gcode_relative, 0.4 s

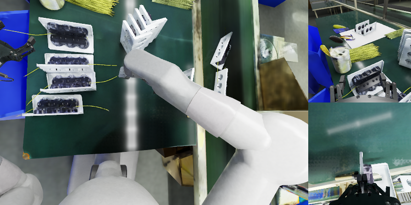R 434 -161 98, 3 -51 -86, 100 -4 7, 3. L 466 312 229, 93 -26 -25, -28 -96 -3, 70. Camera 297 37 701, 9 -28 -96, 13 -95 29

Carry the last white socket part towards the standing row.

T1 G91 G1 X-3.1 Y-0.5 Z-19.9 A0.0 B0.0 C0.0 S0.0
